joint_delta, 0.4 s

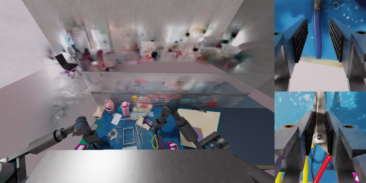R joints 131 -82 -124 -93 29 118 29, 348 -170 125, 8 1 -100, 20 -98 0, 13. L joints -94 -54 141 -120 -36 96 -72, 236 344 47, -20 -5 -98, 24 -97 1, 28. Torso joints 193. Base. Camera 52 4 866, 75 -1 -66, -1 -100 0

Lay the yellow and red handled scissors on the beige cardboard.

R504695661713544346287487 L500500500500500500500502 B500500500
